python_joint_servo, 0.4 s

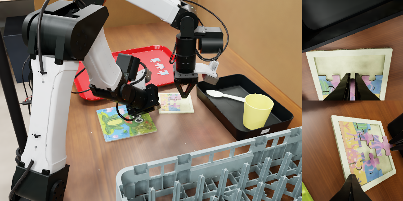R joints 52 117 51 24 22 -29, 334 85 18, 71 33 -63, 70 -45 56, 0. L joints -18 132 106 -62 0 -2, 425 96 38, 3 -2 -100, -30 -95 1, 7. Camera 101 -631 570, 23 78 -58, 96 -28 0
right.servo_j([0.904, 2.038, 0.898, 0.423, 0.390, -0.504])
right.gripper.move(0.000)
left.servo_j([-0.320, 2.298, 1.850, -1.084, 0.002, -0.028])
left.gripper.move(0.007)

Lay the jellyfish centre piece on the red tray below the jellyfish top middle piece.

right.servo_j([0.908, 2.050, 0.918, 0.387, 0.395, -0.498])
left.servo_j([-0.319, 2.230, 1.855, -1.079, -0.002, -0.027])
left.gripper.move(0.002)
